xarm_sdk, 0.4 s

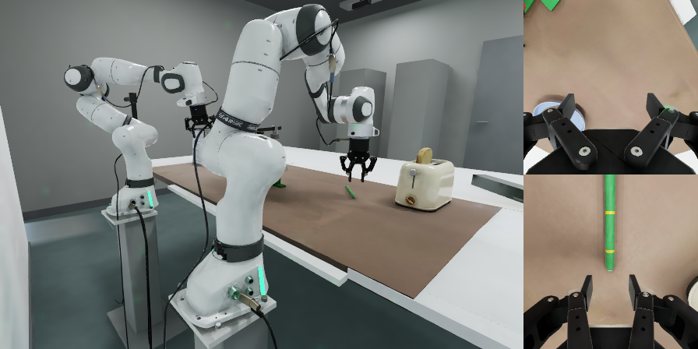R 601 -354 81, 0 1 -100, 70 -72 0, 46. L 284 307 221, 22 11 -97, -74 66 -10, 87. Camera -346 -914 327, 62 75 -22, 77 -64 0
right.set_servo_cartesian([601.0, -353.7, 80.8, -179.8, -0.5, 44.3])
right.set_gripper_position(443)
left.set_servo_cartesian([284.0, 306.5, 220.9, -174.3, 13.3, -130.3])
left.set_gripper_position(845)

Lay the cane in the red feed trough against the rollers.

right.set_servo_cartesian([603.4, -351.0, 75.8, -179.8, -0.1, 44.0])
right.set_gripper_position(447)
left.set_servo_cartesian([277.7, 361.4, 252.0, -177.8, 4.1, -121.5])
left.set_gripper_position(850)
